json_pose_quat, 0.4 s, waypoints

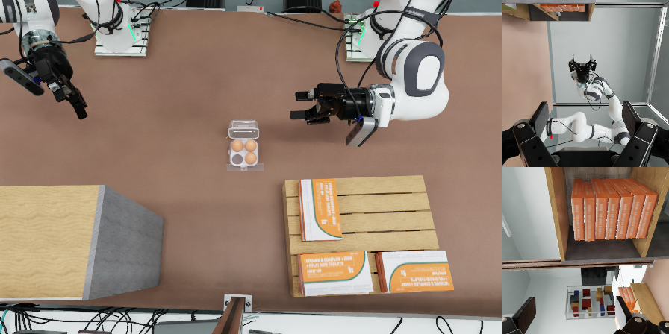R 526 -397 393, 85 53 -2, -4 2 -100, 88. L 512 128 407, 7 -100 1, 0 1 100, 87. Camera 876 35 1040, -32 0 -95, -2 100 0
{"right": {"position": [0.526, -0.397, 0.393], "rotation": [0.617, -0.618, 0.359, -0.329], "gripper": 0.088}, "left": {"position": [0.512, 0.128, 0.407], "rotation": [0.709, 0.705, 0.025, 0.024], "gripper": 0.087}}

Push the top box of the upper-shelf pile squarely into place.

{"right": {"position": [0.500, -0.397, 0.398], "rotation": [0.620, -0.614, 0.348, -0.342]}, "left": {"gripper": 0.088}}
